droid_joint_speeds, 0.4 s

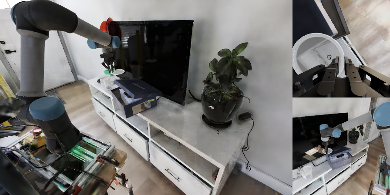R joints -174 -63 89 -116 -90 151, 626 202 269, -1 1 -100, -57 82 1, 11. Camera -222 -631 678, 73 44 -52, 47 -88 -8

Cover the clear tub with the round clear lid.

[0.35, 0.44, -0.70, 0.26, 0.00, 0.18, 1.00]
